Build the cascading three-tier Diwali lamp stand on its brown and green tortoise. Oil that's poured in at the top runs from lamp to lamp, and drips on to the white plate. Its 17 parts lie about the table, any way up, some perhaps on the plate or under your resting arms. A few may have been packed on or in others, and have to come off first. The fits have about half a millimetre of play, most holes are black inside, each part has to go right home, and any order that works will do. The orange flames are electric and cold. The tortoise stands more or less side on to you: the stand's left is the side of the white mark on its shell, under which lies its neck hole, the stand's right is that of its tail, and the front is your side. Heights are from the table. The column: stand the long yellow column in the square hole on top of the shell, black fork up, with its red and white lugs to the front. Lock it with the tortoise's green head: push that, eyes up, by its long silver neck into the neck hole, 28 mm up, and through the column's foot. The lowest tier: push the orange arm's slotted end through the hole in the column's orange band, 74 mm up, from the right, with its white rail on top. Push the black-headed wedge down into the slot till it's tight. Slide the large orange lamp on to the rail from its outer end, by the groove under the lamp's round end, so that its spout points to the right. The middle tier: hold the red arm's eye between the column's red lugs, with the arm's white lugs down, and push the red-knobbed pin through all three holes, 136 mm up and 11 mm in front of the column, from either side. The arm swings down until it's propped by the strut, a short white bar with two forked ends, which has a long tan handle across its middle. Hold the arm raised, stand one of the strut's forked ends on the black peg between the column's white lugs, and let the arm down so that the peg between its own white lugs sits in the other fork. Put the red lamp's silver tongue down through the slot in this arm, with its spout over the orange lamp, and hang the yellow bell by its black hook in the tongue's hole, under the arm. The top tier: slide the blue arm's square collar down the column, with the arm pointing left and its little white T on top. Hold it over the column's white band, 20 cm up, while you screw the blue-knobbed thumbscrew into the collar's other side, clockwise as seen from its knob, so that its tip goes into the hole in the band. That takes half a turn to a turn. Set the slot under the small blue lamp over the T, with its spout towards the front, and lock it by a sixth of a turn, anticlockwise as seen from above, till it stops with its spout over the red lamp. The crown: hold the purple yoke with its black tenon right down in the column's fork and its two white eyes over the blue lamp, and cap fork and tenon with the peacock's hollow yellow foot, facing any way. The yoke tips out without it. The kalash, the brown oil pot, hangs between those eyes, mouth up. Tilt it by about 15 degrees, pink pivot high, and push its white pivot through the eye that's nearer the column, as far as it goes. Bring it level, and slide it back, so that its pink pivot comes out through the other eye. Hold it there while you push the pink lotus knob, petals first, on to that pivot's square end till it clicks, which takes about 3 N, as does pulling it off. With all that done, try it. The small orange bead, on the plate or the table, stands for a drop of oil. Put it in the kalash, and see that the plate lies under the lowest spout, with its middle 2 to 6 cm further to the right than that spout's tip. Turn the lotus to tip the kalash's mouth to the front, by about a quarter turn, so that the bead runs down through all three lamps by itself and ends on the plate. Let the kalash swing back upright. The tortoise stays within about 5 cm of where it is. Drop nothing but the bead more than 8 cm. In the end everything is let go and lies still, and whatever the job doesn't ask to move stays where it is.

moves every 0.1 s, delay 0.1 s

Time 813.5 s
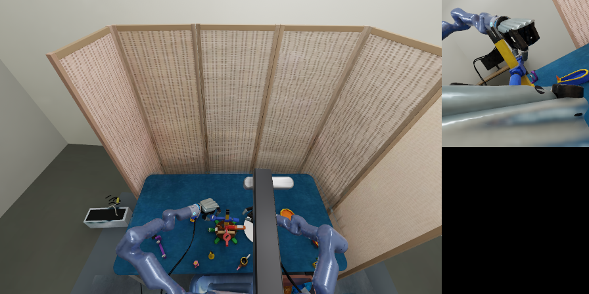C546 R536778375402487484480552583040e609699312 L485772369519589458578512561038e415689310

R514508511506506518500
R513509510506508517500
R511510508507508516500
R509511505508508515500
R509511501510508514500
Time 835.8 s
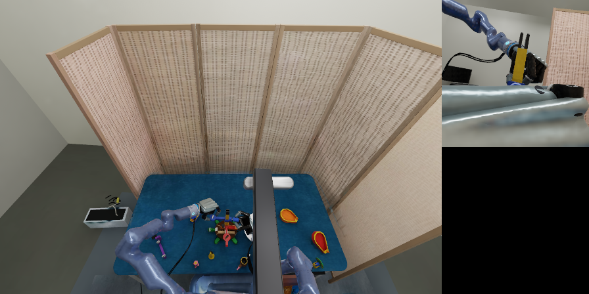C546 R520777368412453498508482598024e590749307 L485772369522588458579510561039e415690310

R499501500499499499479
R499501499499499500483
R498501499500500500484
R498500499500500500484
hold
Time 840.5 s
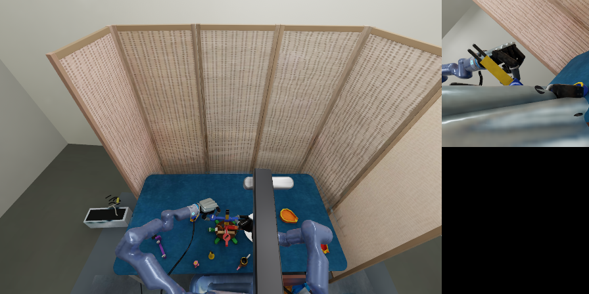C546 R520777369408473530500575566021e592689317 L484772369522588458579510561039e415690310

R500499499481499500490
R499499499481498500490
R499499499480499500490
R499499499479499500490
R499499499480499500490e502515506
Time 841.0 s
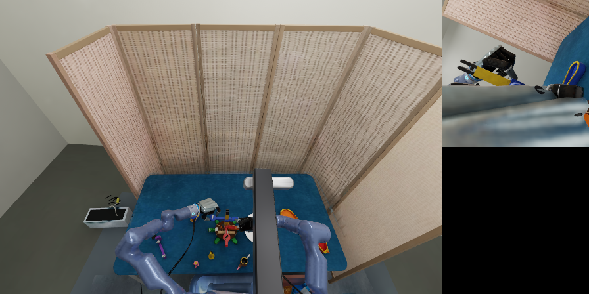C546 R520777369408485536499593537021e587684316 L484772369522588458579510561039e415690310

R499499499480499501490e504523508
R499499499481498501490
R499499499480500501490
R499499499487500501490
R499500499496500501490e501511502
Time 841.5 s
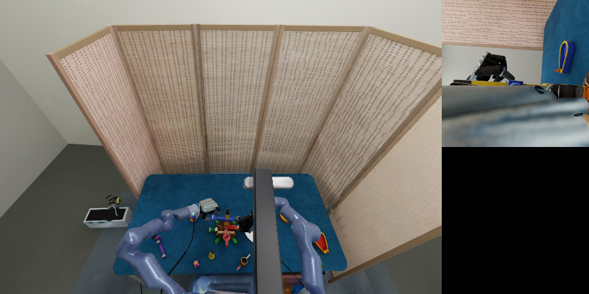C546 R520777369408496538499600507021e584694320 L484772369522588458579510561039e415690310

Re505504500
hold
hold
hold
R499499500500500501521
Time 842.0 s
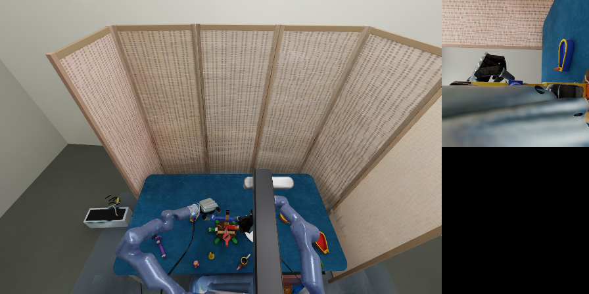C546 R520777369408497538499600503021e584696321 L484772369522588458579510561039e415690310

R499499500500500500521
R499499500500500500516
R500499502500501500505
hold
hold
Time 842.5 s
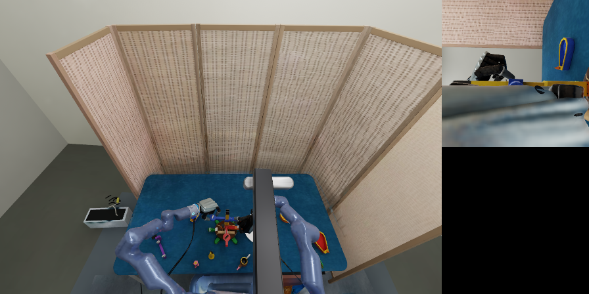C546 R519777368407497538498600503031e585696321 L484772369522588458579510561039e415690310

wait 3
R502500502505500503500
R504500503510500507500
R505501503515501505500
R503500502519503502500e530491489
R501499502521502501500e525492489
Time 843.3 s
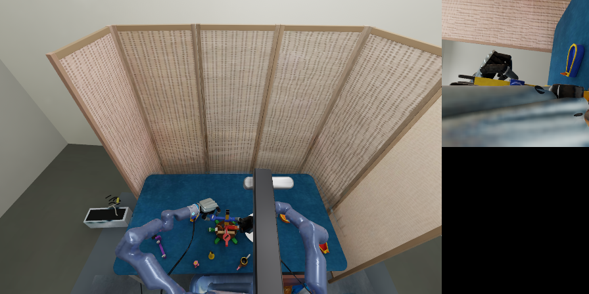C546 R520777369408486538492598518032e592694319 L484772369522588458579510561039e415690310

R501499502522501500500
R501499503521502500500
R501500501520502500500
R501499502520502500500
R500499500520501500500
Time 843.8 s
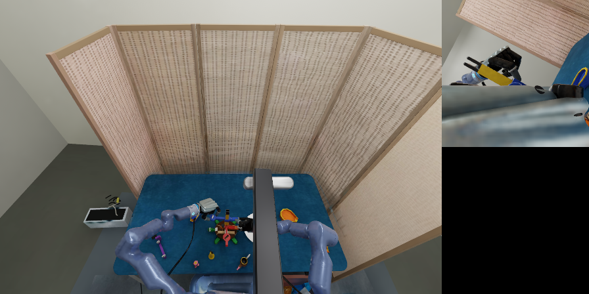C546 R520777369410472533492586551032e597691316 L484772369522588458579510561039e415690310

R499499500521502500500
R499500499520502501500e476512511
R500500500520502501500
R499500499521501500500
R500501499520503500500
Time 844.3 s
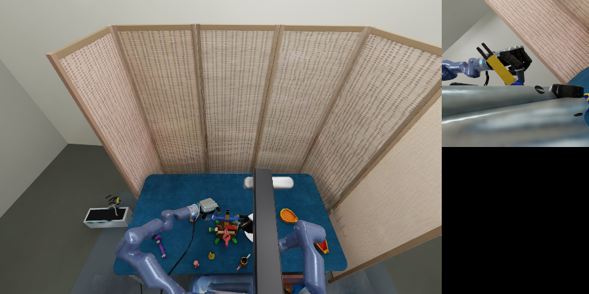C546 R520777369411461523493562578032e588696320 L484772369522588458579510561039e415690310

R502501499519503501500
R502501499519503501500
R501501500519503501500
R500501499519503501500
R500501498519502500500
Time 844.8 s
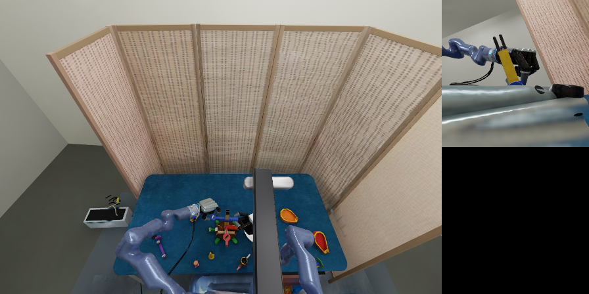C546 R520777369412454512497531595032e584716321 L484772369522588458579510561039e415690310

R500502498519502500500
R500502498520502500500
R500502497519502500500
R500501497519502499500
R500502498519503499500e498539480
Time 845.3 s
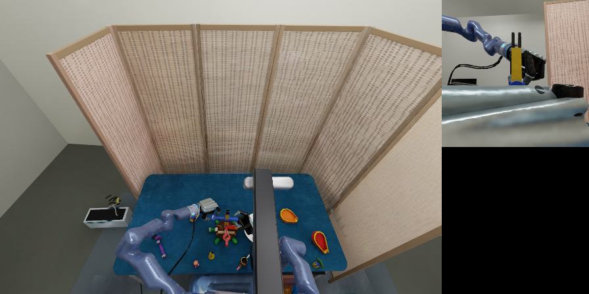C546 R520777369412452499501497600032e581736317 L484772369522588458579510561039e415690310

R500502498519502500500e497540476
R500502498511501501500
R499501497503500500500
hold
hold
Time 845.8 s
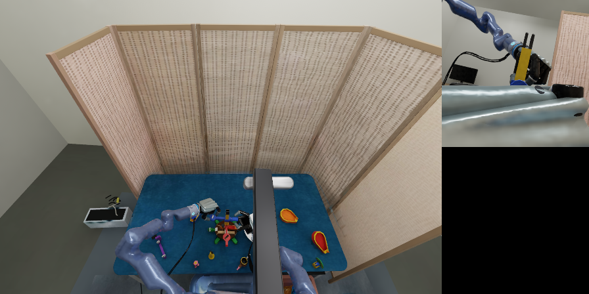C546 R520778368412453492504477597032e580748310 L484772369522588458579510561039e415690310

hold
hold
R499500500500500498493
R500500500500500497493
R501498501500500497500
R500499500500500497500
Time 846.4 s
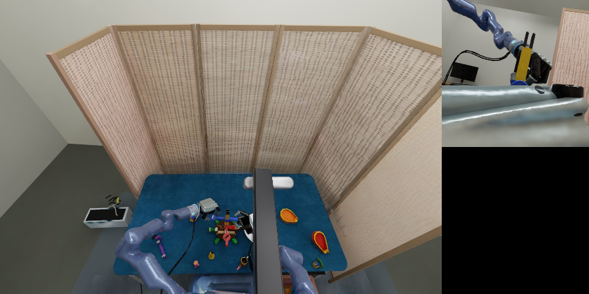C546 R520778368411455492503477597031e580747311 L484772369522588458579510561039e415690310

R498499501500500498493
R497499502500500499493
R498499502
R498501501e505500499
R499501501499500499479e505501499
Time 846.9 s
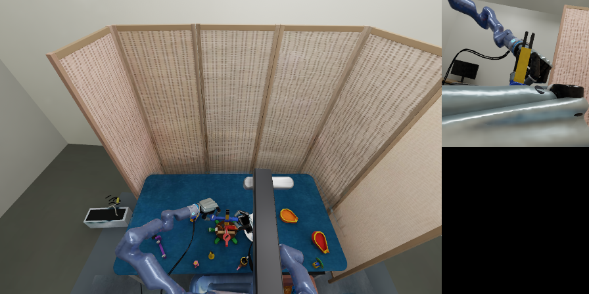C546 R519777369410457492502476597024e580745312 L484772369522588458579510561039e415690310

R501501500499500500479
R501502500499500500483
R500502500500500500483
R500502500500500500483
hold
